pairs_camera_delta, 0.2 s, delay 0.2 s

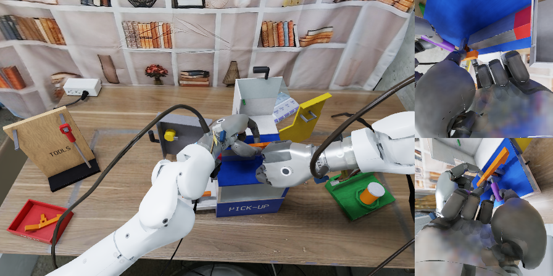R 156 70 647, -7 -12 99, 100 -5 6, 13, tips -50 -146 234, -49 -168 234, -21 -135 138, -1 -137 134, 13 -143 127. L 134 22 679, 61 47 63, -13 -73 67, 7, tips -58 157 213, -58 174 214, -33 154 123, -15 157 118, 1 164 112. Camera 789, 0 -63 -78

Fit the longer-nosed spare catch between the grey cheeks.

R: position x=+0 y=-2 z=+2 rotation rx=+0.2 ry=+0.1 rz=+0.1 grip=-13 thumb thumb_x=+0 thumb_y=+0 thumb_z=+0 index index_x=+0 index_y=+0 index_z=+0 | L: rotation rx=-0.1 ry=+0.0 rz=+0.0 grip=+27 thumb thumb_x=-2 thumb_y=-3 thumb_z=+2 index index_x=-1 index_y=+3 index_z=+1
